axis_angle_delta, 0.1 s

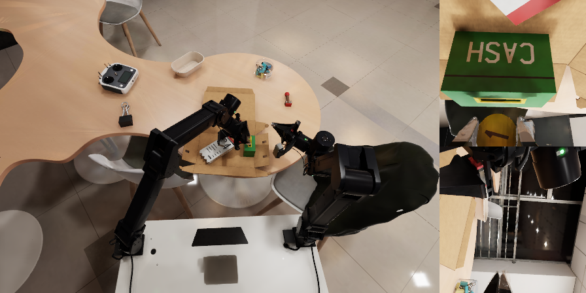R 376 -228 171, 68 73 0, -1 0 100, 0. L 374 -137 82, -7 -64 -76, 99 -12 0, 29. Camera -145 12 875, 53 -3 -85, -5 -100 1

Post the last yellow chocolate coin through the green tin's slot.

right position: 0.0 0.0 0.0; rotation: -0.13 -0.98 -0.17 0.1
left position: 0.2 0.1 -0.5; rotation: 0.76 -0.17 0.63 0.5; gripper: 2.1
